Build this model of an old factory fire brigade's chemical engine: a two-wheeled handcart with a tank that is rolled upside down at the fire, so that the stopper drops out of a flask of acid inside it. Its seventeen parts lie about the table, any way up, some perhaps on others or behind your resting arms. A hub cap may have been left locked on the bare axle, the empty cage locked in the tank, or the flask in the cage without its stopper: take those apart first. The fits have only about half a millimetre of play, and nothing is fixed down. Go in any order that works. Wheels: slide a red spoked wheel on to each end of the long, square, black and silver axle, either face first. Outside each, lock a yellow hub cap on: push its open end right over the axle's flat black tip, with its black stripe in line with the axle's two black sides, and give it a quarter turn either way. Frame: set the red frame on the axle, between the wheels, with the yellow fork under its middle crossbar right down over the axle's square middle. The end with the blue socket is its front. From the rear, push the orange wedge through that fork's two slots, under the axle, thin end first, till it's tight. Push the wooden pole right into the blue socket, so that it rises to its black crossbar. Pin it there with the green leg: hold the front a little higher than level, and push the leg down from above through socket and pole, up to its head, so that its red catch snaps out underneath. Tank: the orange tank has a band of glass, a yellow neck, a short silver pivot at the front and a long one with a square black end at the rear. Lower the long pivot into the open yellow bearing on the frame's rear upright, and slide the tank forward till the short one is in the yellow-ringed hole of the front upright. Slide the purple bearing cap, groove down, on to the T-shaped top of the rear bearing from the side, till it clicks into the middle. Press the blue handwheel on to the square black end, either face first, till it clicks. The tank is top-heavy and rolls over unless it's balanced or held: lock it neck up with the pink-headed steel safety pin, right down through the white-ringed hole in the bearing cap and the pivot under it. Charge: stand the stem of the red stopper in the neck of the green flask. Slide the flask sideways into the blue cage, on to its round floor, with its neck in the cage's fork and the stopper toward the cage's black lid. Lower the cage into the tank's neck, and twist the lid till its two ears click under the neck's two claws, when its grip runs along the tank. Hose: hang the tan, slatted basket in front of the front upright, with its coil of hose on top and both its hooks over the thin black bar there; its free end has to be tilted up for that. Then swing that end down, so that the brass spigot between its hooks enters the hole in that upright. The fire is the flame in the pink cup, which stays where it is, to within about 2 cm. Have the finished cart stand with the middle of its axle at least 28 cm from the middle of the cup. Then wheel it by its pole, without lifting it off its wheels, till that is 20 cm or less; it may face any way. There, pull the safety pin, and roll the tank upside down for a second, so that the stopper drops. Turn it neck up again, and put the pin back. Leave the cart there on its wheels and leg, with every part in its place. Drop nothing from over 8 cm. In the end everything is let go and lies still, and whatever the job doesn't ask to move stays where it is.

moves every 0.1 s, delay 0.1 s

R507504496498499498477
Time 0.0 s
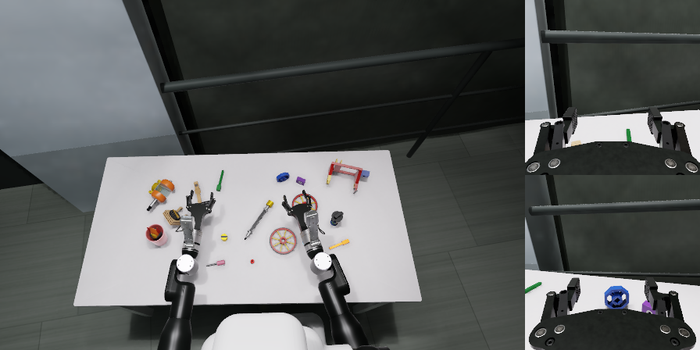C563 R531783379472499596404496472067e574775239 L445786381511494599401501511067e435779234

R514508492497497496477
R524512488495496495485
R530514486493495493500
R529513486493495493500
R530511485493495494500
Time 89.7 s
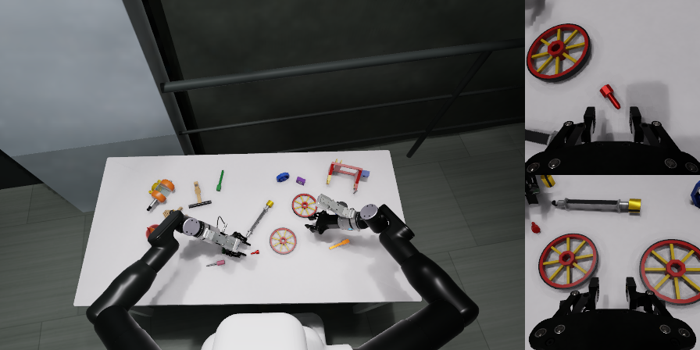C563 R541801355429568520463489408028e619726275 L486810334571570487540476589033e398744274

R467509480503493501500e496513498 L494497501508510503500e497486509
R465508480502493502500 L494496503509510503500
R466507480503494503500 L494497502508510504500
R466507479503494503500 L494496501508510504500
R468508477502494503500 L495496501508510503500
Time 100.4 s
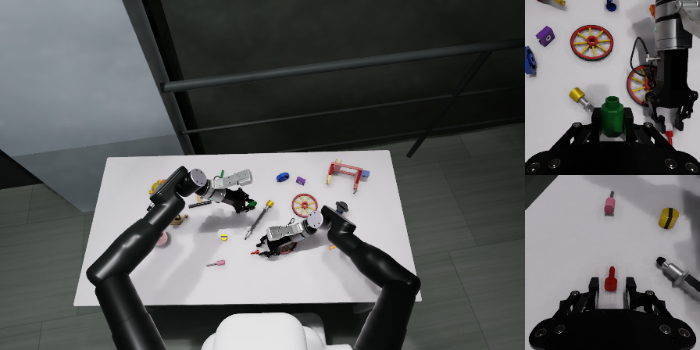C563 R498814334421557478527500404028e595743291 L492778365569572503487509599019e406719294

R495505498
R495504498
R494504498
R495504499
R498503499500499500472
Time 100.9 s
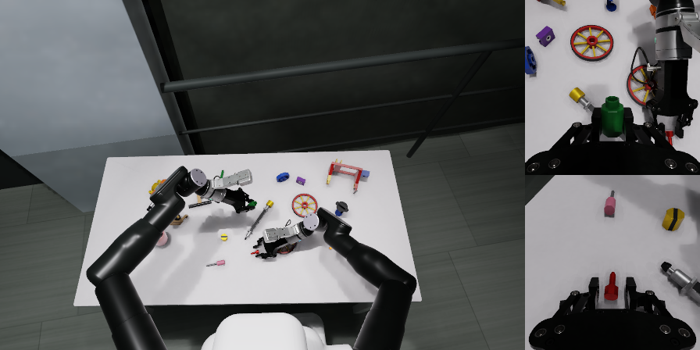C563 R495816333421557478527500404028e593744292 L492778365569572503487509599019e406719294

R500502500500499500472
R501500500500500500484
R501500500500500500488
R501500500500500500488
R501500500500500500488
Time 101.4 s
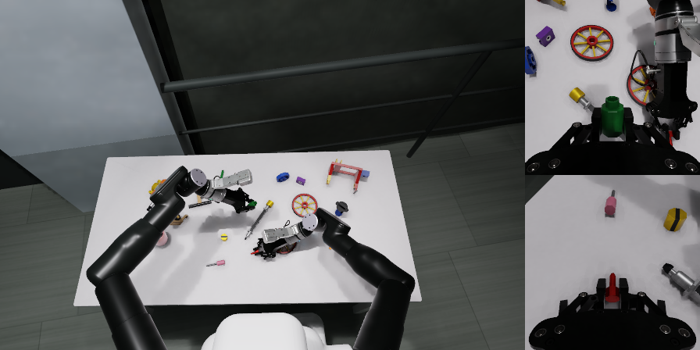C563 R495816333421557478528500404013e593743292 L492778365569572503487509599019e406719294

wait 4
R500494500 L500499500
R500488500
R499477502502500500490
R500469503
R503469507507497498490
R506473510512495496490
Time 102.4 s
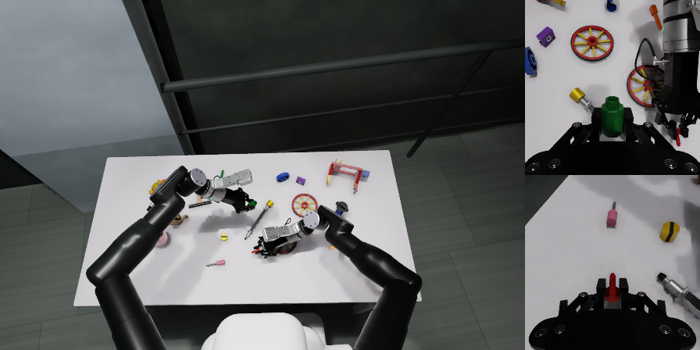C563 R496807333423559478529503404013e597739292 L492777365569572503487509599019e406719294

R508474512515494494490
R510476513516494493490
R510475513517493493490
R510476513517493493490
R509475513517494494490
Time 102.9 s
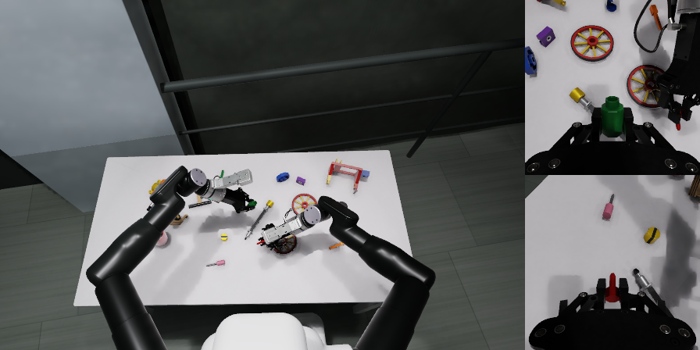C563 R501796339433573489542525413013e603730293 L492777365569572503487509599019e406719294

R510475513517494494490
R511475513517494494490
R510474514518494494490
R510474514518494494490 L504503492497500501490
R511473514517494494490 L507507484494501501490
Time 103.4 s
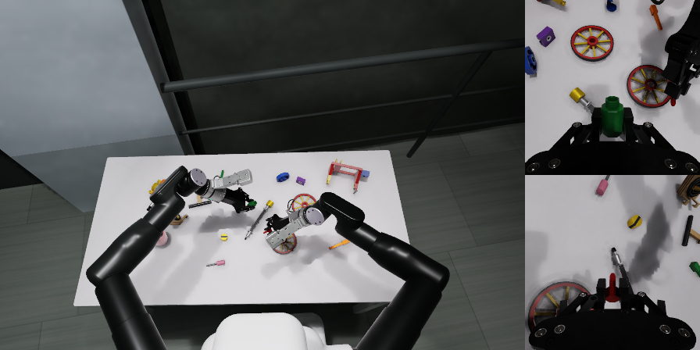C563 R507785346441581506554544429013e608722292 L493778364568573502486510598019e406719294

R510476512515494495490 L512510475492502501490
R507480510512495497490e506495495 L512513472490501502490
R505484507510497498490e505498495 L511513474491501502490
R504488505507498499490 L509510480494501501490
R501492503506497498490 L507509484495501501490
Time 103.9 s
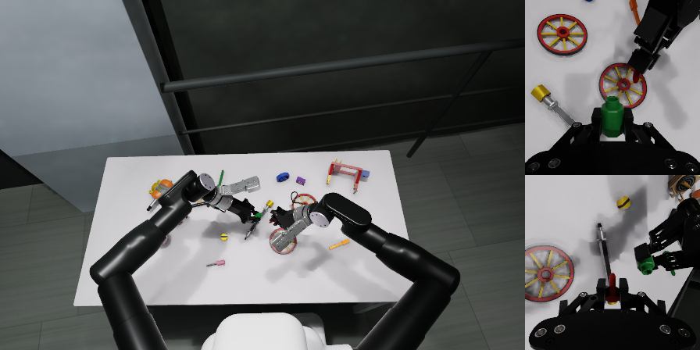C563 R511777350446582518562554443013e611718290 L498782353567574491488523596019e407720294

R498493504507497498490 L505508486495500501490
R496494502506498499490 L505507488496500501490
R497496502504498500490 L504506490497501501490
R498496502 L503505494
R496499500 L501503496
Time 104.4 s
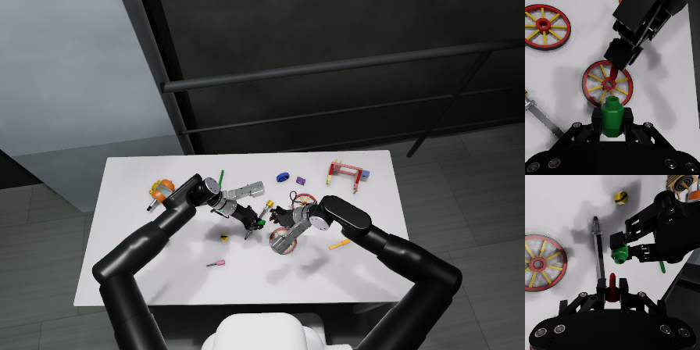C563 R511775351446581522565557450013e611718290 L500784349566574486488528595019e408721295

R494501499501500500490 L500503498
R492503498 L500502498
R492503497 L500502499
R495502498 L500503499
R496500499 L500502499
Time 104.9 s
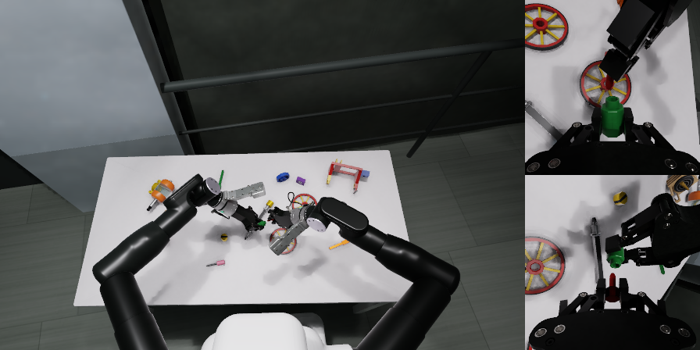C563 R509776351447581523565557450013e610718291 L500784348566574486488529595019e408721295

R497500500
R498500500
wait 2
R499499500498497502490
R499498500495495504490
R501498502493495505490
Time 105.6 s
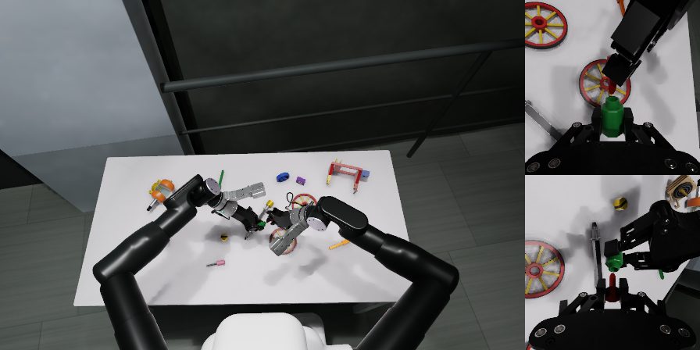C563 R508776350443580518566557451013e610718291 L500784348566574486488529595019e408721295

R501498502493495505490
R501499503496498503490
R501499502
hold
hold
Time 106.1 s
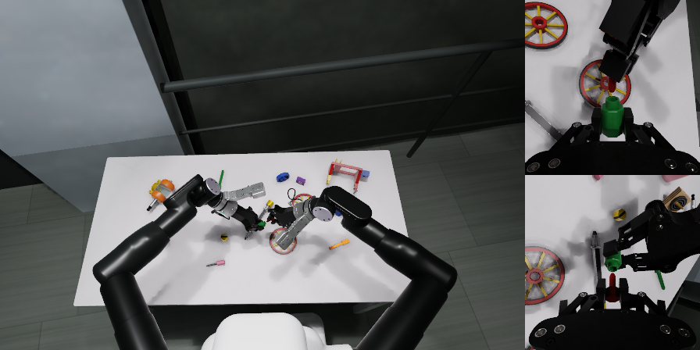C563 R508776351440579511565557450013e609719292 L500784348566574486488529595019e408721295

R498500500501500500490
R497501499502501499490
R496502499
R495503497
R496504498
R496503498
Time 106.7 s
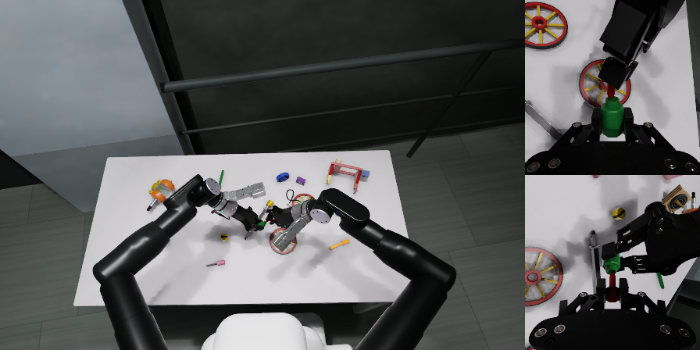C563 R507777350440579513565557450014e608719292 L500784348566574486488529595019e408721295

R495504498
R494505497
R494504497
R494504498
R494504498
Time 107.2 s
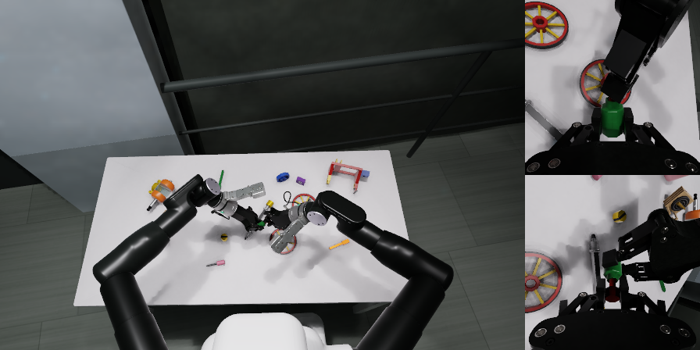C563 R505779350440579513565557450014e608720293 L500784348566574486488529595019e408721295

R494504497
R496503498
R496502499
R497501499
R497500499
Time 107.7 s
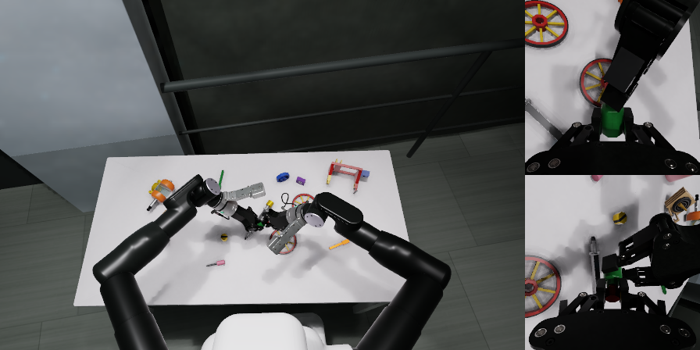C563 R504780349441579513565557450014e607721293 L500785348566574486488529595019e408721295

R498500499
R498500499
R498500499
R498500499
R498500499
R498500499
R496502498
R495503498
R496502497
R497501497 L502498499
R497501498 L502498499
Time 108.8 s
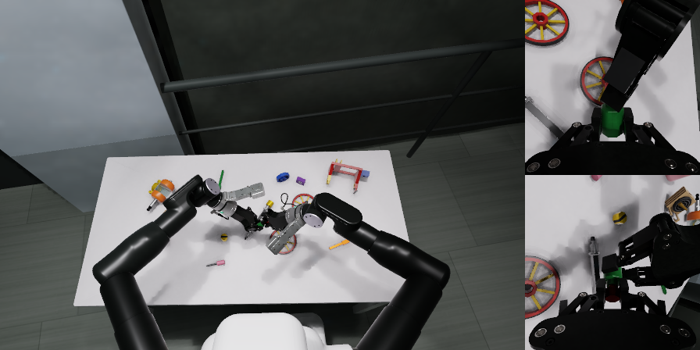C563 R503780349441580513565557450014e607721293 L499785348565574486487529595019e408721295

R497501498 L502498499
R497501498 L502498500
R497501498 L502497500
R497501498 L502497500
R497501498 L503498499
R500499498 L503498499
R502497499 L503497500
R502498500499499500514 L502497500
R501498500499499500509 L502498500
R500499501500500500507
L498501502
L498501502
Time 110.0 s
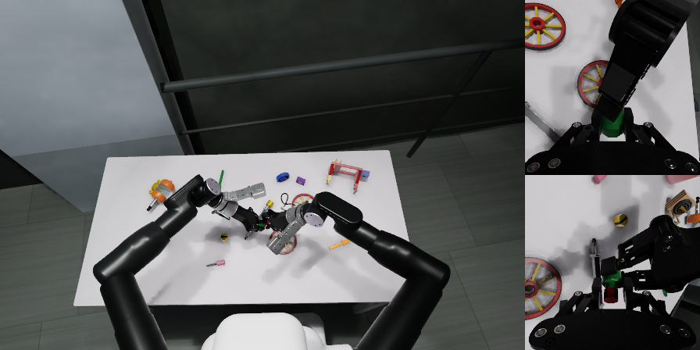C563 R503780349440580512566556450022e607721293 L501784348566574486488529595019e408721295

L498501501
L498501501
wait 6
R503495499
R506491499
R514486500499500499500
R521484500499500498500
R528492507498500494522
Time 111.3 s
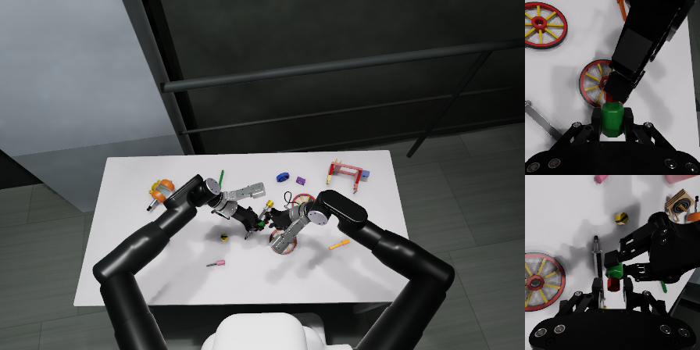C563 R508775349442581511567555450022e608719292 L500784348566574486488529595019e408721295

R533502511496500491522
R527505512496501492514
R526507512496502492500
R529509512496501491500
R532510513496501491500
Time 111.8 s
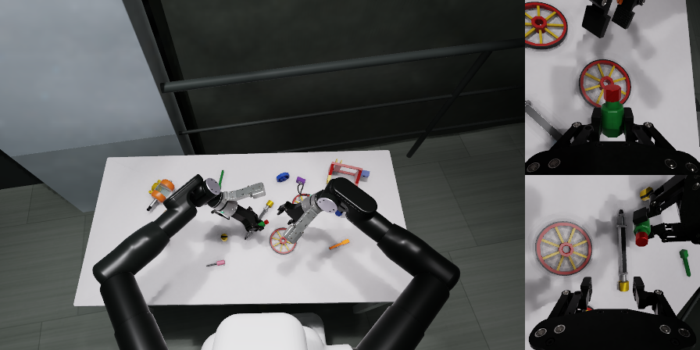C563 R522778354454589507573542446043e609715293 L500784348566574486488529595019e408721295

R532509512496502491500
R533509512497502491500
R532508512497501492500e497486505
R533508512498502492500e497484505
R535505513499502491500
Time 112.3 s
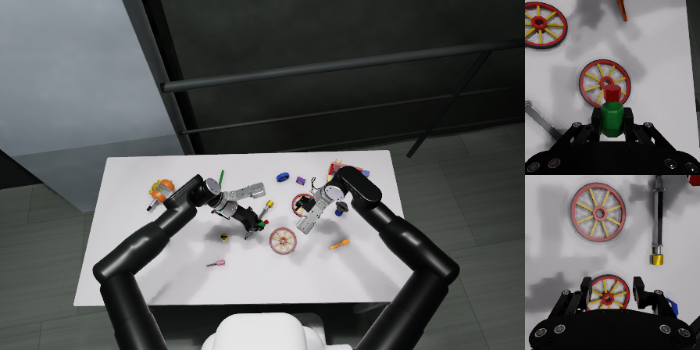C563 R540783361470595503577526442043e607711295 L500784348566574486488529595019e408721295

R534505512498502491500
R534505511498503492500
R534505511499503492500e496487504
R535505511499502492500e495485505
R536501511499502491500
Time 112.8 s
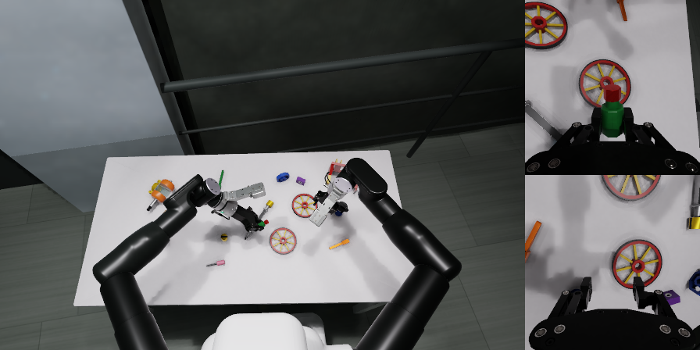C563 R558785367485599502578513439043e605707297 L500784348566574486488529595019e408721295

R535500510499503492500
R531501509499502493500
R521502506499502496500e495489504
R515505504500501497500e495488504
R517505505500501496500
